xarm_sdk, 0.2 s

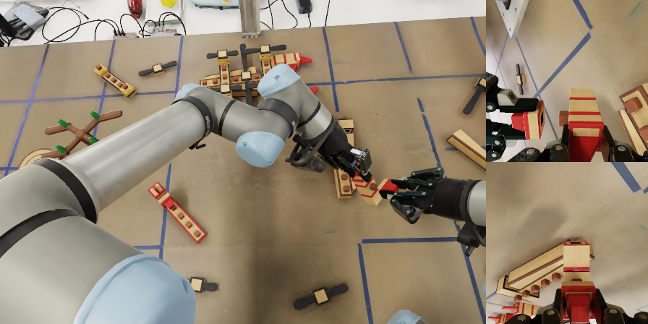R 400 -296 128, 43 50 -75, -72 69 6, 31. L 445 -248 103, -39 -63 -66, 43 51 -74, 31. Camera 181 -18 786, 41 5 -91, -2 -100 -7
right.set_servo_cartesian([400.4, -295.8, 127.6, 175.6, 40.9, -137.0])
right.set_gripper_position(302)
left.set_servo_cartesian([444.6, -247.7, 103.3, -131.8, 4.1, 144.5])
left.set_gripper_position(301)

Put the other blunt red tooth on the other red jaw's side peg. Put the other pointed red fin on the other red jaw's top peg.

right.set_servo_cartesian([406.5, -288.0, 117.1, 175.8, 41.2, -136.5])
right.set_gripper_position(1)
left.set_servo_cartesian([444.4, -247.1, 103.5, -131.8, 4.0, 144.5])
left.set_gripper_position(3)
